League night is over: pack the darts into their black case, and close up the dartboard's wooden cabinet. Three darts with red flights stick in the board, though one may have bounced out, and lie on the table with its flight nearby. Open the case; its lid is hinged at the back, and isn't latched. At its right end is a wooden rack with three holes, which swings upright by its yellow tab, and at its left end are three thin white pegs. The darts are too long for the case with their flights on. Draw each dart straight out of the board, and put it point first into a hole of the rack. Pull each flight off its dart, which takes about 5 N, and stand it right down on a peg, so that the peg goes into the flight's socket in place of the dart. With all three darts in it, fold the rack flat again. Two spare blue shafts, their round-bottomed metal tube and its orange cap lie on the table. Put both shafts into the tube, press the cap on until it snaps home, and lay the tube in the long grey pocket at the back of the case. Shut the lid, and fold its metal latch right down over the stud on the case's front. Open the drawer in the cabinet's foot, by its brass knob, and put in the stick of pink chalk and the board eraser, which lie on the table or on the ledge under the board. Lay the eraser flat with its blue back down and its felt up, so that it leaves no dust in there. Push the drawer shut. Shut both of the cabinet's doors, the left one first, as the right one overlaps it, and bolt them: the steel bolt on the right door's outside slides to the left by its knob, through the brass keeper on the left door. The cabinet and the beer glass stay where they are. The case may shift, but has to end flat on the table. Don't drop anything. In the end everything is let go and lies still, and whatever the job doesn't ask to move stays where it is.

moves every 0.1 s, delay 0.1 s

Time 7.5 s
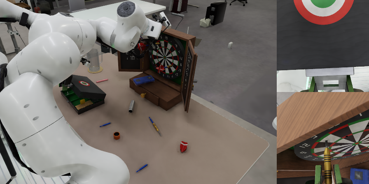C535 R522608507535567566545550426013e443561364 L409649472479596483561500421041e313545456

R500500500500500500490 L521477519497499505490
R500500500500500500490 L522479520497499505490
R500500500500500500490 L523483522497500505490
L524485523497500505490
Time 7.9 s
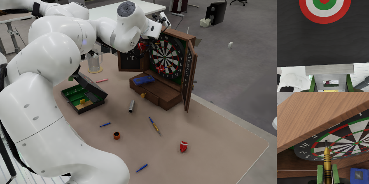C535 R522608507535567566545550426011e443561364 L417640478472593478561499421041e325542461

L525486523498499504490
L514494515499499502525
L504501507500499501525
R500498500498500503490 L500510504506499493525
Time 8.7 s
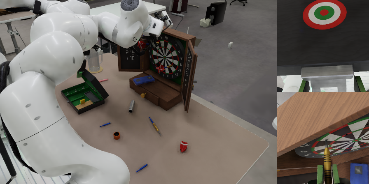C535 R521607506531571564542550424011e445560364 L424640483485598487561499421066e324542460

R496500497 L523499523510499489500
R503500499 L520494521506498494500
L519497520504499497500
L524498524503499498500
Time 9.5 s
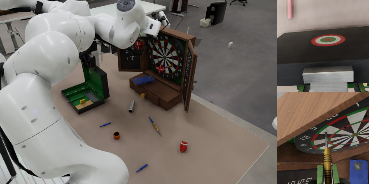C535 R519607505531571564542550424011e443560362 L439639495500600500561499421067e328542461

L519505519
L517505518
L512504516
L505503510
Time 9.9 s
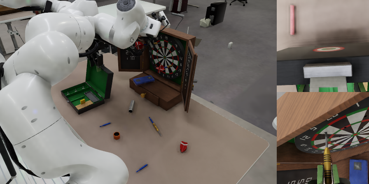C535 R519607505531571564542550424010e443560362 L447641501500600499561499421067e335541465

L487498496501505500500
L475495486501510500500
L468495481500510500500
L481497491500505499500
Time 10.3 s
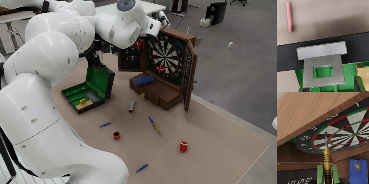C535 R519607505531571564542550424010e443560362 L441640497500600500553500415067e332541463

L487501494500509500460
L487503490501516500460
L484502485501518500460
L486501488501518499460
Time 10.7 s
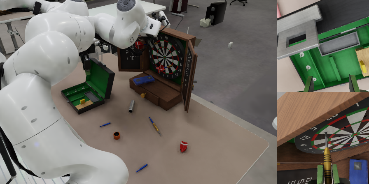C535 R519607505531571564542550424010e443560362 L435639490500600500535500406049e324542460

L490504491500518500460
L493505492500517500465
L494504492500518499474
L493504492500518499483
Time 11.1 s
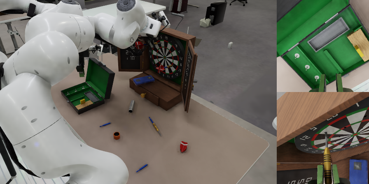C535 R519607505531571564542550424010e443560362 L431640484500600500507500400013e317543460

L493505492500518500492
L494504492501518500500
L495504492501517500500
L494505492501517499500
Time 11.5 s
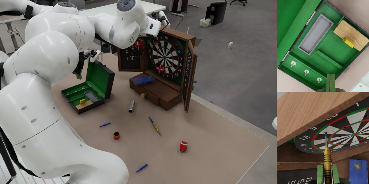C535 R519607505531571564542550424010e443560362 L428642479499600500478500403000e314544461

L494508493500518499500
L495510494500518499500
L497515496500518500500
L498519497501518500500
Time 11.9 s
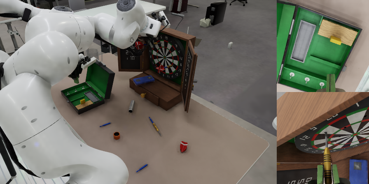C535 R519607505531571564542550424010e443560362 L426645474500600499451499413000e311544463

L501522501501513500500
L503519504501507499500
L503515505500505499500
L502512504500504500500
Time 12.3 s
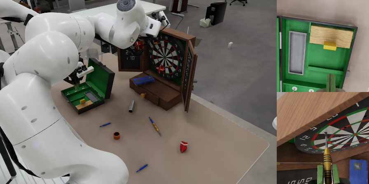C535 R519607505531571564542550424010e443560362 L426652473500600500436500423000e314544465

L502510504500503500500
L503509504501502500500
L502508504501502499500
L501509504501503499500
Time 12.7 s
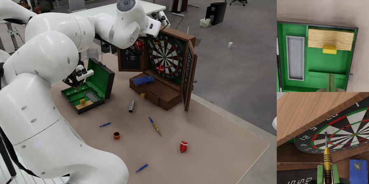C535 R519607505531571564542550424010e443560362 L426656473500600500432499427000e316543465

L501509504500503500500
L502507504
L503503504
L502501504
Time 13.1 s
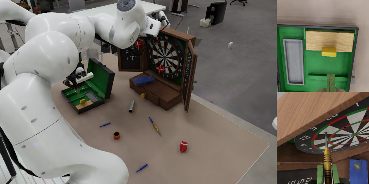C535 R519607505531571564542550424010e443560362 L426658473499600499429499429000e318543466

L501500504
L500501504
L500501502
hold
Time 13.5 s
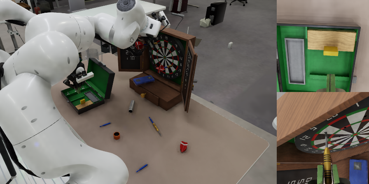C535 R519607505531571564542550424010e443560362 L426658474500600500429499429000e318543466

hold
hold
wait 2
R490498494 L501511499500504500500
R480495487 L503523497500508500500
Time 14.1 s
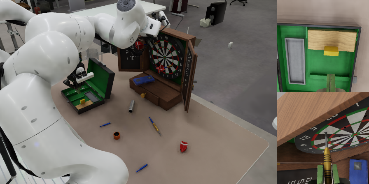C535 R518607505531571564542550424010e442559361 L426659474500600500429500430000e319542466

R472493479499502504490 L504525496500507500500
R473492475497503508490 L505517496500505499500
R478492476496503510490 L504510496500504499500
R483498475496504512490 L506502492
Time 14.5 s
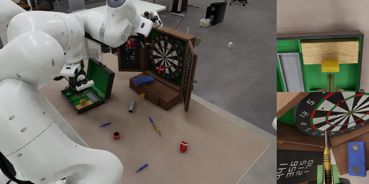C535 R508604497527574562537551422010e438556353 L428667472500600500423500437000e325541468

R488507471495505514490 L509495489
R492512470495505515490 L511489486
R492510471496505515490 L511492485
R493512472495505515490 L511498484
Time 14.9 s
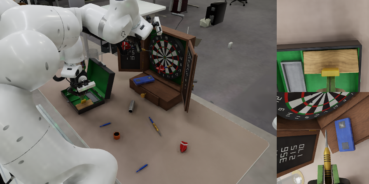C535 R503607486515582555520552417010e438552345 L431666468501600500422501438000e328541468

R492512472495505515490 L512502483
R492511473495505515490 L510506485
R492511472496506515490 L508507488
R488512473496506515490 L503506494
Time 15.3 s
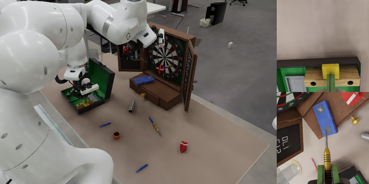C535 R500612475501587549502549413010e440549339 L436666462501600500422501438000e332541467

R486512474496505515490 L500504498
R482513476495505515490 L494496505
R480513478495505515490 L488487513
R477512483496504513490 L486474515499501500500
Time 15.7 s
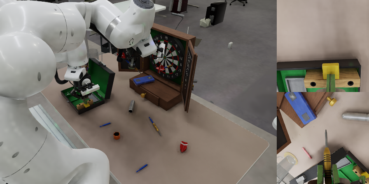C535 R494617465485589544484541410010e441548335 L435665463500600500422500437000e331541467

R476510486497504511490 L490464511498502499500
R477509488497504510490 L493467505
R474510489497503510490e499499490 L493473506494504498524
R469510491497503510490e499498490 L492476508491507496524
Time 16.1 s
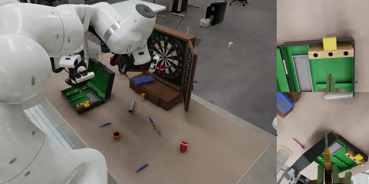C535 R484622459473587541473534410010e440547331 L432652467502600498420500440002e319542468

R471509493497503509490 L492479508490506496521
R470509496497503508490 L492482506491506496512
R469509497497503508490 L494484504491507496500
R469509498498503506490 L493485507491506496500
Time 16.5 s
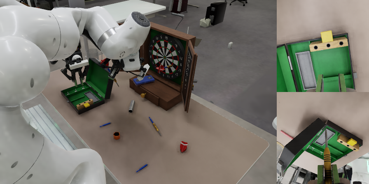C535 R471625457463584539465526410010e439547328 L430644471507599485415498447025e310544470

R470509497498503506490 L492483506491507496500
R468509498498503507490 L493483505490508495500
R470509498498502507490 L494483505491506496500
R471508499498502506490 L493483506491506496500
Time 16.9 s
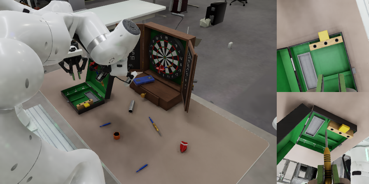C535 R457629456456582538459520411011e437548326 L427638474511595471410498456024e304547474

R469509498498503507490 L494482505490507495500
R469509499498503506490e504498495 L494483506490507495500
R471511500498503506490e507496497 L493483506491507495500
R469512501497503508490 L494482505491507496500
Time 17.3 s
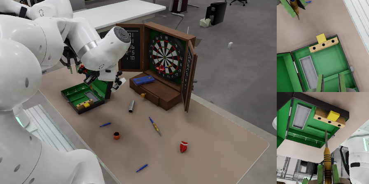C535 R444633456450578538454513412011e436548324 L425631477514590458406499465024e300549477

R473512501498502507490 L494483506491506496500
R479515504498502505490 L496490502495504498500
R483516507498502505490 L499496497
R486517507499501505490 L500498497
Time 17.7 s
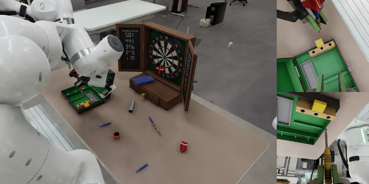C535 R434638456445575537450506413011e439546325 L423627479515585449404500472024e299550480

R494508505500501503490
R495507504500501502490
R493508504499501502490
R493510504
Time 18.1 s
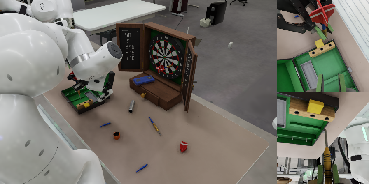C535 R431643458442573537449503414011e444545329 L423626479515585450404500472024e299550480

R496507504499500502490
R496505504e514497508
R496505504500500502490
R496505503
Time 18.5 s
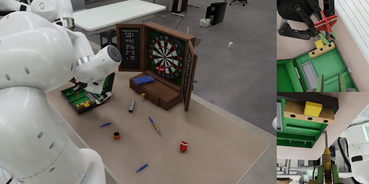C535 R429646460441572537448501415011e447545333 L423626479515585449404500472024e299550480

R496506502499500502490
R497504502
R498501501
hold
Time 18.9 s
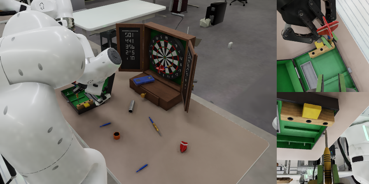C535 R428648461440571537448500415011e450544335 L423626479515585449404500472024e299550480

hold
hold
hold
R501502499 L501501492500494500500
R502505499 L501502484500489500500
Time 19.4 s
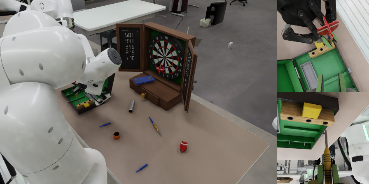C535 R428648461440571537448500415011e451544335 L423626478515585449405499470024e298550479

R502506499 L501503479500487499500
R501504500 L501503482500488499500
R500502500 L501502489501492499500
R500502500 L501502491501494500500
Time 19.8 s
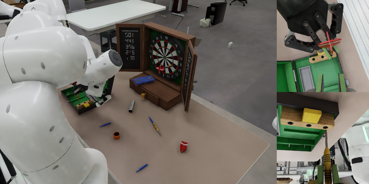C535 R428649460439571537448500415011e451544336 L423627471524585453411500455024e292553476

R500502501 L501502492500494500500
R500502501 L502502492500494500500
R500502501 L501501492500494500500
L501500494500495500500
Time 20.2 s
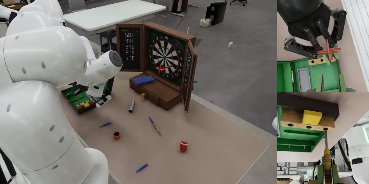C535 R428650460439571537448500415011e451545336 L424627468527585455415500448024e289555474

R500504500 L500501496
R500506500 L500501499
R500506500
R500503501
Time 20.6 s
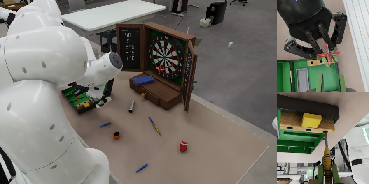C535 R428651460439570537448500415011e451545337 L424628467529585456417500445024e288556473

hold
hold
hold
R499505500 L503510497500502500500
R499509500 L505517495
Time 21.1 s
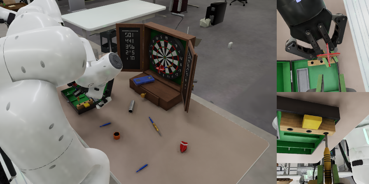C535 R428652460439571537448500415011e450545337 L424628466529585456416500445024e288555473

R500509500 L506517496500502500500
R500508500 L505511497
R500507500 L503508497499502500500
R500507500 L504510496
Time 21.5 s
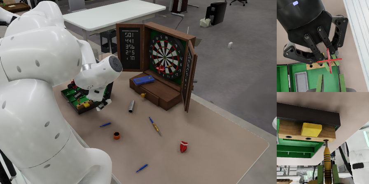C535 R428655460439571537448500415011e448546339 L425633465528585455415500447024e291553474

R500506500 L504509497
R500503501 L503505498
L502503497
L503503495
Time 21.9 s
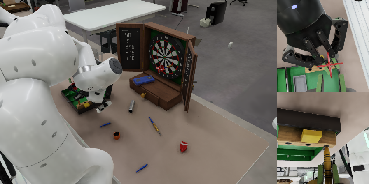C535 R428657460440571537448500415010e446547340 L426636464527585454414500448024e293552476

L504505494
L504505495
L503503497500501500476
L502501499500501500476
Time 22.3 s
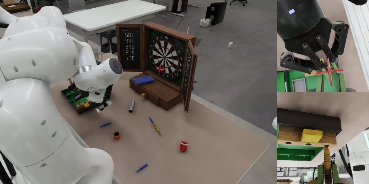C535 R428657460439571537448500415010e446547340 L427638462527585454414500449023e295551476

L501500500500500500480
L501500500500500500489
hold
hold
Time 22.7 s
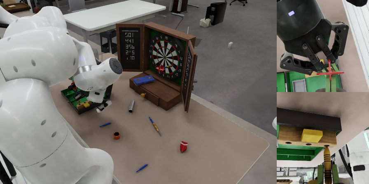C535 R428657460439571537448500415011e446547340 L428637461527585454414500449002e295551476

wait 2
L500495500
L500489500
L500484500
L500482500
L493485513501498500498
L486487527501497500498
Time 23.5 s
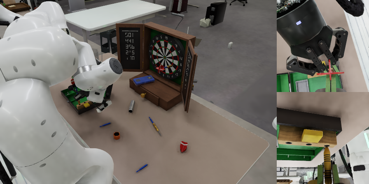C535 R428657460439571537448500415011e446547340 L428632462527584454414500449002e293552476

L485489528
R500500500500500499514 L490501525500497500498
R500500500500500499512 L496514527500494501498
R500500499500500500512 L496519533500493501498
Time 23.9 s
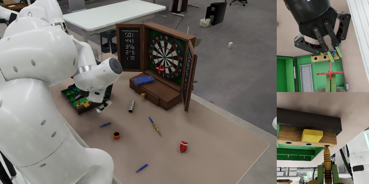C535 R428657460440571537448500415015e446547340 L424630473530584456417500444002e289555473

R502501499 L496510521500496500498
R501501499 L497509520501496500498
L497513525501495500498
L495518534500494500498
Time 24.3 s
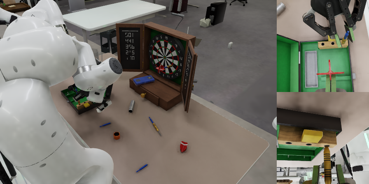C535 R428657460440571537448500415023e446547340 L423635483533585458422500438002e290554472

L497511520500496500498
R506495496 L497510520501496500498
R512490492 L496513525501495500498
R516486489 L494518535500493500498
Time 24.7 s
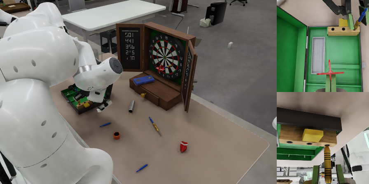C535 R429656460440571537448500415023e447547339 L422640493536584461427500432002e292552472

R510492493 L497511520500496500498
R511492495499498497506 L498511517500497500498
R515490495499496495506 L497516522500495500498
R519486495498495496506 L496522529500494500498
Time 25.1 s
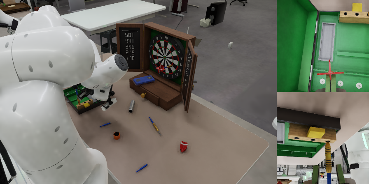C535 R435652457441572536450502413025e454544336 L420646503539584463432500427002e296550472

R522488499498491493500 L498526519500496500498e519491506
R525489503497487489500 L500528510e520491508
R525488507497486488500 L500534504500498500498
R525489507497485489500 L500534501
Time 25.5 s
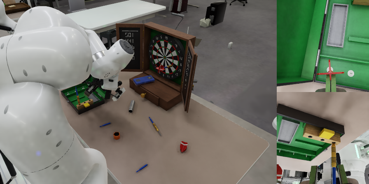C535 R444647457446580525464505407029e454544336 L419657510541584465436499423002e304547475

R525490506497485489500 L501519499
R525490506497486489500 L501505501
R525490507497486488500 L501496501
R524491507497486488500 L499498499
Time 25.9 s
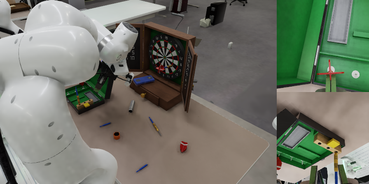C535 R455642460456589512486506401029e455546342 L420664511542584466437500423002e309545479

R524489507497486488500 L499499499
R526488507497485488500
R526489507497485488500
R525489507497486488500
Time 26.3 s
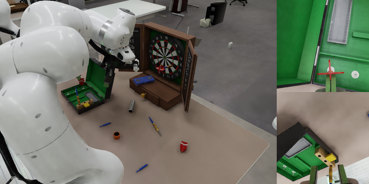C535 R466638463471596501509504400029e450550350 L420664510542584466437500423002e309546479

R525489507498486488500
R526489507498486488500
R526489507497486489500
R526489507497486488500
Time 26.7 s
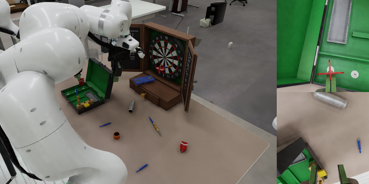C535 R476634466489599494530497405029e447555357 L420664510542584466437500423002e308546479

R526488507497486488500
R525489507498486488500
R526489507498486488500
R527489507498485488500
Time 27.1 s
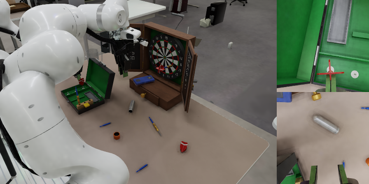C535 R487629469508599490549487414029e445558361 L420664510542584466437500423002e308546479

R526489507497485488500 Le503498495
R527489508498486488500 Le503498495
R526489508498486488500
R526488507498486488500
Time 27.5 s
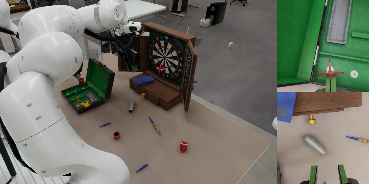C535 R498625472528596491564475427029e444561364 L419664510542584466437500423002e309545478

R526488507498486488500
R526489508498486488500
R526490507498486488500
R526489507499486488500
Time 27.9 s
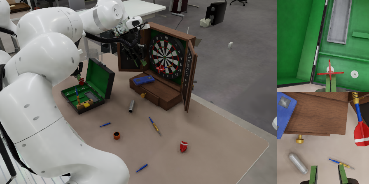C535 R508620476545589496572461443029e442561364 L420664510542584466437500423002e309545478

R526489506499485488500
R526490506498485488500
R528497508498486488500e493502498
R528501510499487489500
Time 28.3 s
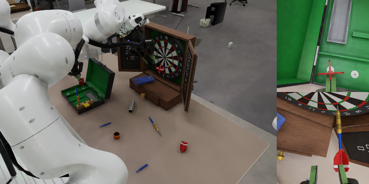C535 R519616479560580505575446461029e440561362 L420664510542584466437500423002e309545478

R519503506500492493500
R512506504500495496500
R511506505499495496500
R513510506499495496500
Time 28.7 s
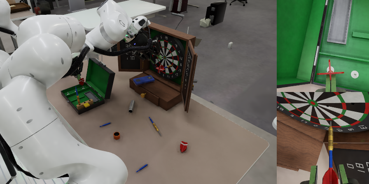C535 R527617482566574512573439470029e439562363 L420664510542584466437500423002e309545478

R512509505500497497500 Le503499495
R508505504500498498500 Le503499495
R506504503500498498500
R506505503500498498500
